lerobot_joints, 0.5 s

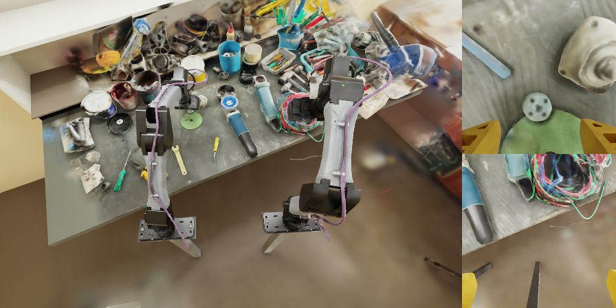R joints -13 77 97 -84 -7 -11, 269 -277 308, 44 1 -90, -1 -100 -2, 93. L joints -7 135 111 -41 0 0, 549 157 51, 41 -6 -91, -13 -99 1, 54. Camera -197 -13 925, 48 -1 -88, -6 -100 -2
{"right_j1.pos": -13.3, "right_j2.pos": 77.0, "right_j3.pos": 96.7, "right_j4.pos": -84.2, "right_j5.pos": -6.6, "right_j6.pos": -11.2, "right_grip.pos": 100, "left_j1.pos": -7.3, "left_j2.pos": 134.9, "left_j3.pos": 111.0, "left_j4.pos": -41.4, "left_j5.pos": 0.3, "left_j6.pos": -0.5, "left_grip.pos": 58}

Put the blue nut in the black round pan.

{"right_j1.pos": -13.3, "right_j2.pos": 77.0, "right_j3.pos": 96.7, "right_j4.pos": -84.2, "right_j5.pos": -6.6, "right_j6.pos": -11.2, "right_grip.pos": 100, "left_j1.pos": -7.3, "left_j2.pos": 137.3, "left_j3.pos": 109.3, "left_j4.pos": -37.7, "left_j5.pos": 0.1, "left_j6.pos": -0.7, "left_grip.pos": 58}
